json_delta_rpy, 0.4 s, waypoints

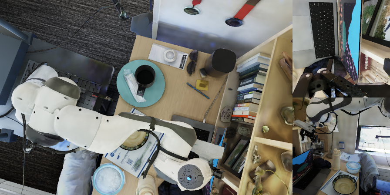R 758 -68 361, 36 0 -93, 93 2 36, 89. Camera 468 56 1367, -3 7 -100, 95 30 -1

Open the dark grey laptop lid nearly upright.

{"arm": {"position": {"x": -13.3, "y": 3.4, "z": -15.3}, "rotation": {"roll": 0.2, "pitch": 1.2, "yaw": 1.2}}}
